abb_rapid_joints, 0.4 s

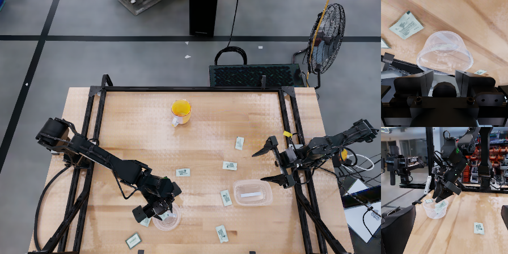R joints 25 1 1 1 10 1, -70 -231 205, -24 97 2, 97 24 -1, 80. L joints -21 101 57 -11 20 26, -215 97 77, -52 -37 -77, 58 -81 0, 38. Camera -307 6 1039, 42 0 -91, 1 -100 0
T_ROB_R: MoveAbsJ [24.9,1.1,1.1,1.1,9.8,1.3], vmax, fine, tool0;
T_ROB_R: g_MoveTo 79.8;
T_ROB_L: MoveAbsJ [-21.5,101.5,56.6,-10.8,20.2,25.7], vmax, fine, tool0;
T_ROB_L: g_MoveTo 37.7;

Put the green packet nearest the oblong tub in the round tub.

T_ROB_L: MoveAbsJ [-19.1,80.2,50.1,-25.8,21.5,27.6], vmax, fine, tool0;
T_ROB_L: g_MoveTo 50.1;
